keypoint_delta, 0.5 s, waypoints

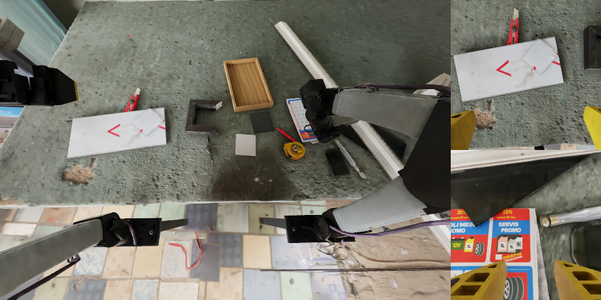R 379 505 290, 64 75 12, 21 -1 -98, 41. L -357 245 226, -1 86 52, 100 0 2, 94. Camera 561, 1 92 39, 100 -1 0

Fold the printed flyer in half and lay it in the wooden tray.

R498549496499501496497502505
